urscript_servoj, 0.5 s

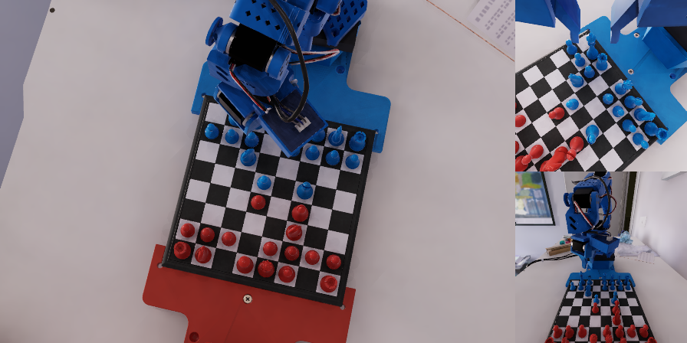R joints 16 -27 55 64 -19, 125 -37 81, -2 1 -100, -77 64 2, 19. Camera 329 11 701, -23 -5 -97, -20 98 0
servoj([0.2865, -0.4687, 0.9531, 1.1125, -0.3351])
rq_move(198)

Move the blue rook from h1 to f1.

servoj([0.2339, -0.4460, 0.7305, 1.3040, -0.3879])
rq_move(175)
